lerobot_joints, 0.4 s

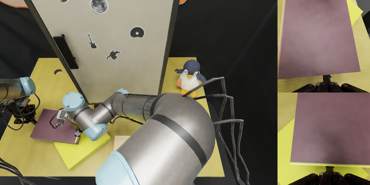R joints 136 -46 92 -144 -83 141, 368 299 84, 1 18 -98, 100 -7 0, 0. L joints 110 -59 111 -121 -99 -60, 400 565 84, -28 -27 -92, -96 16 24, 0. Camera 79 -6 902, 53 2 -85, 1 -100 -1
{"right_j1.pos": 135.8, "right_j2.pos": -45.7, "right_j3.pos": 92.4, "right_j4.pos": -144.4, "right_j5.pos": -83.0, "right_j6.pos": 140.6, "right_grip.pos": 0, "left_j1.pos": 110.1, "left_j2.pos": -58.7, "left_j3.pos": 110.7, "left_j4.pos": -121.1, "left_j5.pos": -99.1, "left_j6.pos": -60.4, "left_grip.pos": 1}

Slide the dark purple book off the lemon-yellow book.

{"right_j1.pos": 136.6, "right_j2.pos": -45.4, "right_j3.pos": 91.3, "right_j4.pos": -144.6, "right_j5.pos": -83.3, "right_j6.pos": 142.7, "right_grip.pos": 0, "left_j1.pos": 110.1, "left_j2.pos": -57.9, "left_j3.pos": 109.1, "left_j4.pos": -119.9, "left_j5.pos": -99.0, "left_j6.pos": -58.9, "left_grip.pos": 0}
